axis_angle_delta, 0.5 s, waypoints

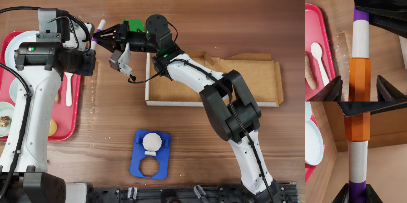R 448 195 213, 13 99 -1, 16 -1 99, 15. L 373 225 226, 40 -13 -91, -24 -97 3, 37. Camera 45 44 905, 29 0 -96, -2 -100 -1

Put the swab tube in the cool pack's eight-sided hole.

right position: 0.3 -0.4 1.7; rotation: -0.20 -0.98 0.05 12.7; gripper: 0.0
left position: 0.6 -0.2 0.2; rotation: 0.40 0.91 -0.15 8.7; gripper: 3.7
